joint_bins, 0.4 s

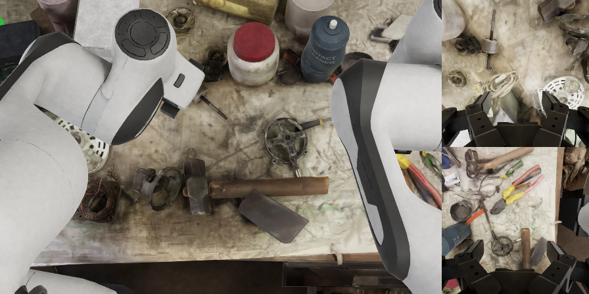R joints 0 -40 1 -153 0 112 44, 328 -246 309, -2 -1 -100, -100 -3 2, 85. L joints -6 -20 -12 -159 9 147 45, 396 151 195, 18 12 -98, -90 42 -12, 68. Camera -23 -10 1244, 29 2 -96, 7 -100 0

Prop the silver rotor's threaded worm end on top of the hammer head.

128 128 128 128 128 128 128 255 142 190 118 154 248 164 47 182
